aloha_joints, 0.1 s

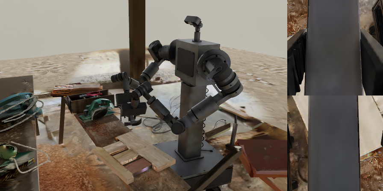R joints 145 -95 -107 -62 29 100 -43, 467 32 177, 4 50 -86, 100 -8 -1, 69. L joints 42 90 -61 -82 -45 102 35, 471 84 176, -6 -56 -82, -100 10 1, 31. Camera 939 1617 935, -32 -88 -34, -94 34 0
[0.732, 1.575, -1.056, -1.425, -0.789, 1.782, 0.611, 0.32, 2.538, -1.657, -1.862, -1.084, 0.515, 1.747, -0.756, 0.71]

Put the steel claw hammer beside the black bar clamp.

[0.732, 1.575, -1.056, -1.425, -0.789, 1.782, 0.611, 0.00, 2.544, -1.653, -1.856, -1.104, 0.518, 1.773, -0.751, 0.70]
